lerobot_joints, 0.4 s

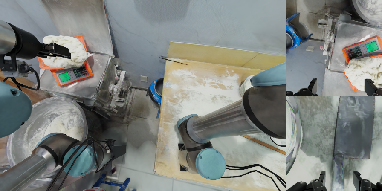R joints 18 -84 126 -133 -90 -154, 257 -644 63, 0 1 -100, -99 15 0, 54. L joints 73 -127 112 -103 -81 -15, 371 334 428, 48 1 -88, 0 100 2, 88. Camera 72 -2 767, 38 2 -92, 2 -100 -2
{"right_j1.pos": 17.5, "right_j2.pos": -83.8, "right_j3.pos": 126.5, "right_j4.pos": -132.6, "right_j5.pos": -89.9, "right_j6.pos": -153.9, "right_grip.pos": 62, "left_j1.pos": 72.5, "left_j2.pos": -127.0, "left_j3.pos": 112.4, "left_j4.pos": -102.7, "left_j5.pos": -81.1, "left_j6.pos": -14.9, "left_grip.pos": 100}

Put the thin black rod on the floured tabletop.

{"right_j1.pos": 17.5, "right_j2.pos": -87.5, "right_j3.pos": 123.9, "right_j4.pos": -126.4, "right_j5.pos": -89.9, "right_j6.pos": -153.8, "right_grip.pos": 61, "left_j1.pos": 72.5, "left_j2.pos": -127.0, "left_j3.pos": 112.4, "left_j4.pos": -102.7, "left_j5.pos": -81.1, "left_j6.pos": -14.9, "left_grip.pos": 100}
